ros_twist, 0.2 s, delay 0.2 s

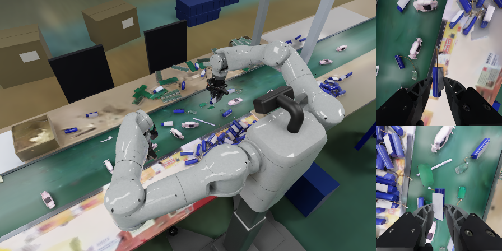R 540 -194 96, -1 7 -100, 99 15 0, 21. L 368 318 132, 12 -8 -99, -95 -28 -9, 22. Camera -264 496 1050, 56 -35 -75, -53 -85 0

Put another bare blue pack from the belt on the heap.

right_twist: {linear: {x: 0.001, y: -0.006, z: -0.085}, angular: {x: -0.01, y: 0.01, z: 0.03}}
right_gripper: {position: 0.000}
left_twist: {linear: {x: -0.116, y: -0.268, z: 0.006}, angular: {x: -0.09, y: 0.13, z: -0.77}}
left_gripper: {position: 0.000}
